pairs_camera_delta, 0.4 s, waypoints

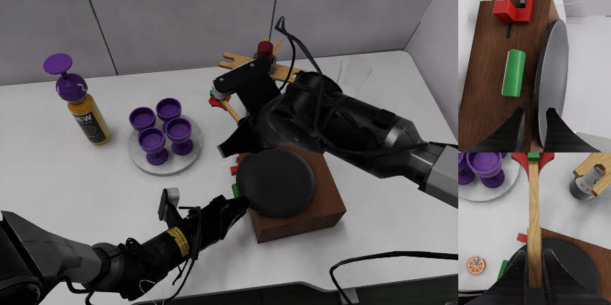R 35 -32 569, -22 6 97, 86 -46 22, 11. L 19 99 634, 74 -33 58, 26 -67 -70, 16. Camera 694, 0 -51 -86

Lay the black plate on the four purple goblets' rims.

R: position x=+0 y=+0 z=+0 rotation rx=+0.1 ry=+0.0 rz=+0.0 grip=-11 | L: position x=+11 y=-7 z=+9 rotation rx=+0.8 ry=-0.3 rz=+0.7 grip=+1
